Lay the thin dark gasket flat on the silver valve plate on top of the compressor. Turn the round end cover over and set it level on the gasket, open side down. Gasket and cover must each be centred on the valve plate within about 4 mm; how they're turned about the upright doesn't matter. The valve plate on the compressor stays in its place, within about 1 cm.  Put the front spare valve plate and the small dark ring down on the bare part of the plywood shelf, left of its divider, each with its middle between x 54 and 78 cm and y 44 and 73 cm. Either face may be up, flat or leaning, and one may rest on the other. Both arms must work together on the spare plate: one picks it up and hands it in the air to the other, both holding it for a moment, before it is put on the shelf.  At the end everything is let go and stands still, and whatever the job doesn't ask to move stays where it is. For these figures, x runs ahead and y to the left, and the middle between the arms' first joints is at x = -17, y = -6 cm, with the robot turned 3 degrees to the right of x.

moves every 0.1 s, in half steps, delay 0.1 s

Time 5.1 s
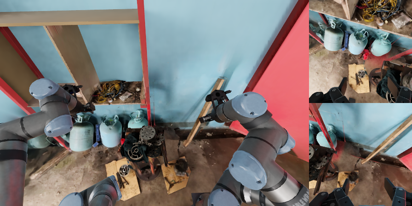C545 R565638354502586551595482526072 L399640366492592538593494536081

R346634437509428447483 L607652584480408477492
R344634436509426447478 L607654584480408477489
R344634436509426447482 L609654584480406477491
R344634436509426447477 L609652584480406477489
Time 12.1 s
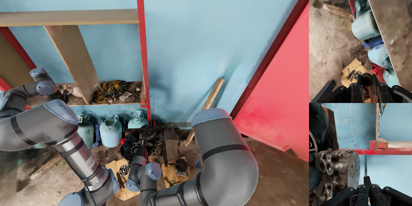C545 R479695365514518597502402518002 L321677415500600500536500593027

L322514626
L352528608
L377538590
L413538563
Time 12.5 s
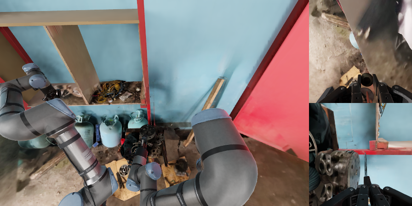C545 R479696366514518597503402518002 L299678431500600500536500593027

L440536542
L464524525
L479514512
L489506506
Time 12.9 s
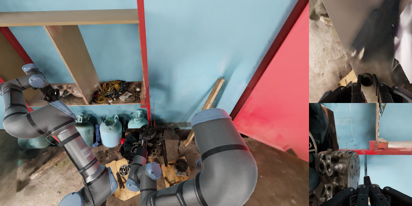C545 R479696366514518597503402518002 L291682437500600500536500593027

L494502501
L496500499
L497498497
L497498497
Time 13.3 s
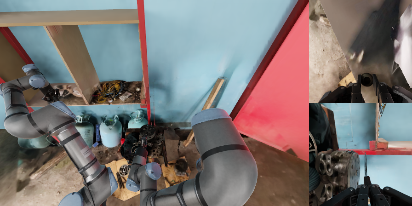C545 R479696366514518597503402518002 L290683438500600500536500593027

L498498498
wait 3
R500502500 L500502500
R500506500 L500506500
R500512498 L500510500
R500516498 L500514500
R502518498 L500516500
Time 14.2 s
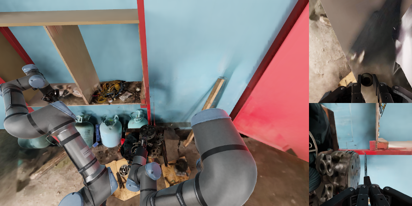C545 R479696365514518597503402518002 L290684437500600500536500593027

R502518498 L500516500
R502514498500500500514 L500510502500500500514
R502510498500500500511 L500504502500500500512
R502508498500500498511 L500500502500500500512
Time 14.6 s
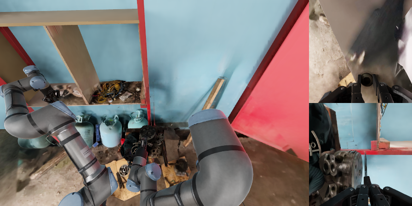C545 R479698365514518597503402518002 L290686437500600500536500593027

R500504500500500498511 L500500500500500500512
R500506500481500502506 L500494500500500500511
R500506500462500504500 L502488498
R500506498445500507500 L517476487
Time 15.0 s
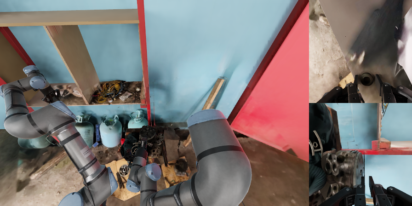C545 R479699365514520597503402520013 L290685437500600500536500593039

R499504496434498511500 L532464474
R497504493432498512500 L567454445
R494504489432496512500 L597448420
R494502482443496510500 L631454395500502500500
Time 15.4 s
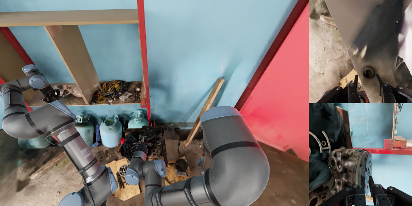C545 R480700365514544589506410543013 L293682434501600500536500593038

R490502478453496508500 L657458376500504500500
R490498461468498505500 L678472366500510500493
R489494447481498504500 L691482361502518500493
R503492449489500502500 L701496363502528500487
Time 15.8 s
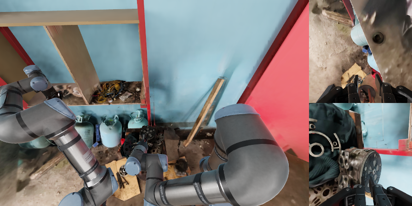C545 R479701362511562578508421561013 L311677421501600499537500593038

R515492458 L709506364502536500487
R540492466 L714516368502544500486
R564494471 L716522370500548500489
R580494472 L717530372500548500489
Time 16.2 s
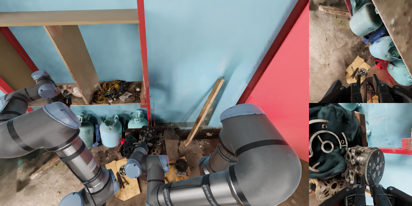C545 R481700356511564576509423564013 L335677404501600500550500587027

R588494472 L717534374500546500493
R581494474 L715542376500540502494
R572494479 L714550378502538502500
R550496484 L712556377502534502500
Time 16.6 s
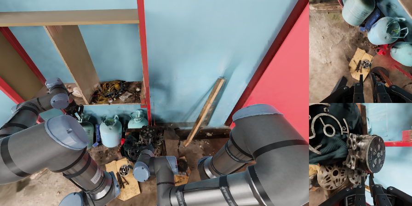C545 R491699353511564576509424564013 L361681390501600500565500576018

R533496491 L712560377502532500500
R517498496 L712562379500530500500
R509498498 L712564379500528500500
R504498499 L712564379500528500500
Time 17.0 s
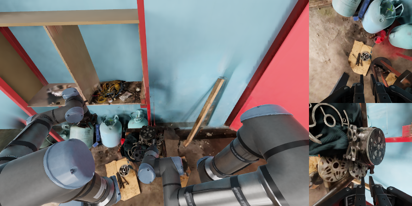C545 R495699352511564576509424564013 L387688375500600500575500566018

L712564379500528500500
L709564381500528500500
L707566381500528500500
L697574389500524500500
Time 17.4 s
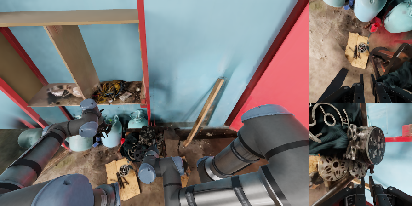C545 R496699351511564576509424564013 L413696361500600500582500557018

L688580397502520500500
L661584416502514500500
L640586430502510500500
L605574449
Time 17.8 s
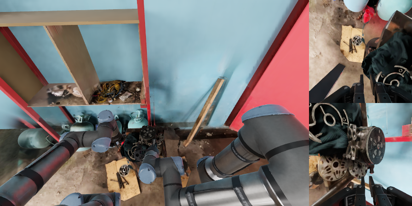C545 R496699351511564576509424564013 L435705349500600500587500549018

L580562462
L550542476
L530526486
L516514491
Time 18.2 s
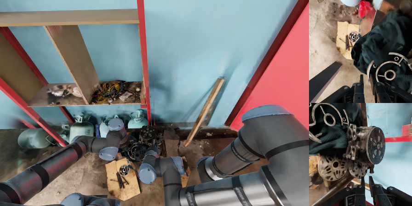C545 R496699351511564576509424564013 L446713344500600500588500547018

L507508495
L505504497
hold
hold
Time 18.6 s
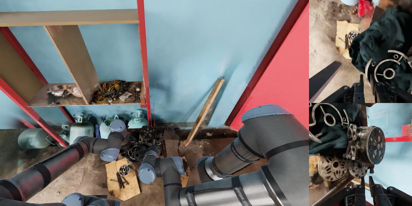C545 R496699351511564576509424564013 L447714344500600500588500547018

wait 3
L498508500
L500516500
L500532500
L502548500
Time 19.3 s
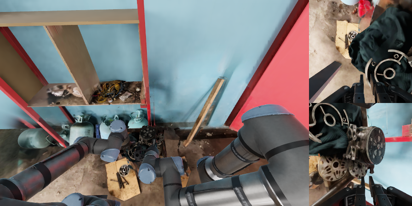C545 R496699351511564576509424564013 L448715343500600500588500547018

L502556500
L502560500
L502550498
L500540498
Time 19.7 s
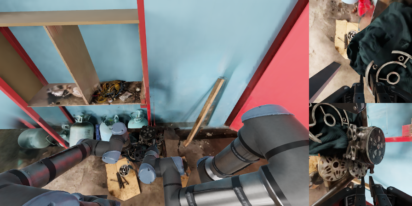C545 R496699351511564576509424564013 L448721343500600500588500547018

L500526500
L500516500
L500508500500500500482
L500504500500500500482
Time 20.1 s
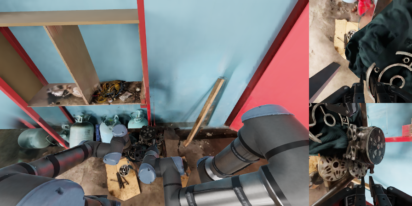C545 R496699351511564576509424564013 L448725343500600500588500547018

L500502500500500500482
hold
L500502500500500500490
L500502500498500500492
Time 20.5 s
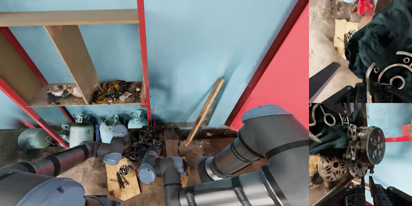C545 R496699351511564576509424564013 L448725343500600501588500547008

L500500500498500500492
L500500498498500500492
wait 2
R497490503495504503500 L497500497
R494478507489510506500 L495498497
R488448518475520511510 L485492493
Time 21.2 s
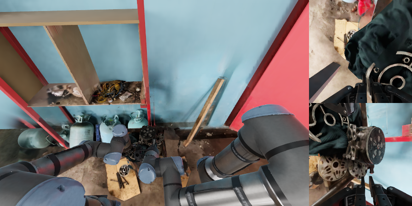C545 R496698352511565575509424564013 L448725344500600500588500547008

R480422524462532516510 L473486490
R474388535446544521521 L466466489
R468362544433554527521 L461446490503500497492
R461350549425562533526 L467420503507502485492
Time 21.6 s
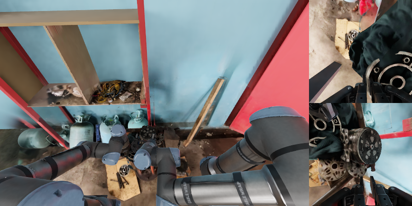C545 R494690354516576563522435573020 L445724342500600500588500547008

R459346550423566537520 L474400517512504474492
R453362549425566545519 L488384545523506452492
R449380548428568550514 L500374567531510433492
R443408545435568558509 L517374585539512414492
